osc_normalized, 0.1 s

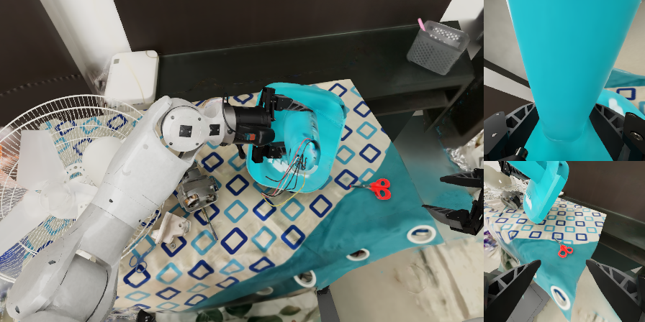R 275 -454 119, 62 42 -66, 57 -82 0, 82. L 462 -208 200, -7 -94 -33, -59 31 -75, 65. Camera 104 12 778, 47 -12 -87, -25 -97 0

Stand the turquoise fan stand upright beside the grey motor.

[0.000, 0.000, 0.000, 0.000, 0.000, 0.000, -1.00, 0.024, 0.015, -0.041, 0.024, 0.152, 0.063, 0.41]
